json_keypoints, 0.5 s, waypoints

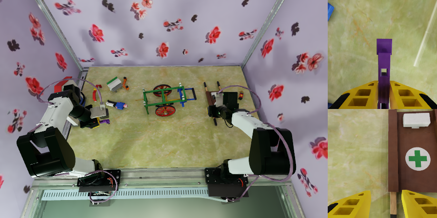R 342 -293 64, 59 10 -80, 11 -99 -4, 36. L 250 328 113, 8 -24 -97, -96 -27 -1, 12. Camera -106 -5 847, 50 -1 -86, -1 -100 0
{"right": {"points": [272.0, -304.2, 160.5, 339.2, -264.6, 65.0, 345.3, -320.5, 62.7]}, "left": {"points": [240.6, 357.0, 229.1, 234.9, 323.6, 112.8, 265.6, 332.3, 113.2]}}

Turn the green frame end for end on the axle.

{"right": {"points": [286.0, -307.6, 145.6, 368.0, -272.0, 60.5, 372.8, -329.3, 60.6]}, "left": {"points": [240.5, 357.0, 229.3, 240.7, 325.2, 113.1, 259.9, 330.7, 113.4]}}
